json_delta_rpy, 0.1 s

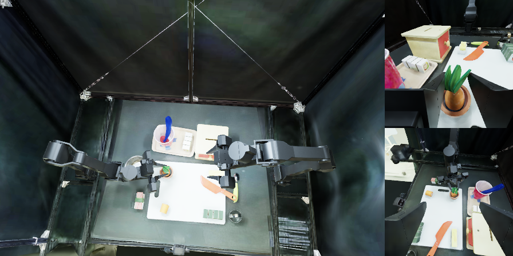R -18 -103 337, -2 76 -65, 100 5 2, 86. L 11 87 96, 24 -91 -34, -97 -24 -5, 31. Camera -236 -38 1235, 37 0 -93, 3 -100 1

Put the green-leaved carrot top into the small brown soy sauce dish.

{"left": {"position": {"x": -0.1, "y": -0.2, "z": -1.9}, "grip": 0.00}}
